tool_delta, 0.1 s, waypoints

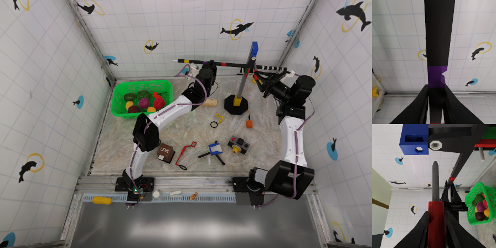R 278 544 544, -64 0 77, 0 100 0, 16. L 102 591 676, 26 1 97, 2 -100 0, 14. Camera 945, -3 87 50, 100 4 0

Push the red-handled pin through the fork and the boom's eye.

R499500499500500500484 L501507496499500500486
